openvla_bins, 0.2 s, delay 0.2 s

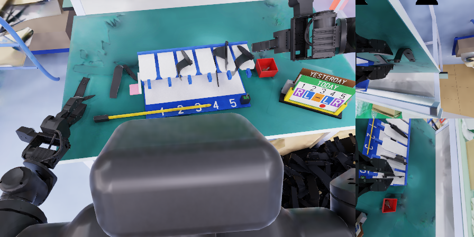R 251 -223 755, -28 -16 95, 95 -17 25, 14. L -354 -57 876, 25 -64 73, 5 -74 -67, 25. Camera 775, 0 -50 -87

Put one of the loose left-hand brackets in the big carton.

128 128 128 128 128 128 36 128 128 128 128 128 128 0
